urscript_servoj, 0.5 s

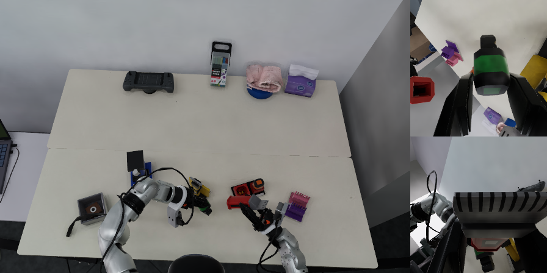R joints -4 -50 3 -12 85 6 40, 292 -126 201, 62 73 30, 74 -42 -53, 40. L joints -85 46 -67 26 68 -64 12, 306 2 122, 2 -73 -69, 46 62 -64, 30. Camera 26 -6 1099, 47 1 -88, 4 -100 1
servoj([-0.0749, -0.8777, 0.0611, -0.2062, 1.4829, 0.1069, 0.6957]) # right
rq_move(131) # right
servoj([-1.4792, 0.7980, -1.1626, 0.4572, 1.1786, -1.1130, 0.2170]) # left
rq_move(162) # left

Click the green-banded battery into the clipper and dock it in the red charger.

servoj([-0.0798, -0.8751, 0.0697, -0.2133, 1.5017, 0.1073, 0.6981]) # right
rq_move(255) # right
servoj([-1.3637, 0.8150, -1.1325, 0.7579, 0.9441, -1.2872, 0.4334]) # left
rq_move(255) # left
